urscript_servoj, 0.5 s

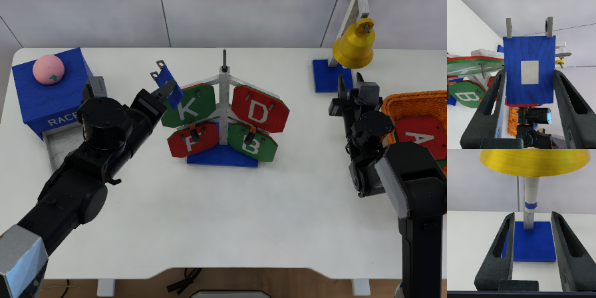R joints 9 142 -54 -82 -7 1, 557 -267 137, 100 2 -7, 2 -100 0, 36. L joints -25 100 -71 -10 -4 -70, 421 120 332, 82 -46 -34, 11 -44 89, 45. Camera 39 25 1035, 36 0 -93, -1 -100 0
servoj([0.1614, 2.4721, -0.9388, -1.4328, -0.1298, 0.0184]) # right
rq_move(160) # right
servoj([-0.4337, 1.7439, -1.2318, -0.1740, -0.0655, -1.2235]) # left
rq_move(136) # left

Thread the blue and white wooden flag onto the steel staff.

servoj([-0.5969, 1.9487, -1.5279, -0.3805, -0.0034, -1.5365]) # left
rq_move(254) # left
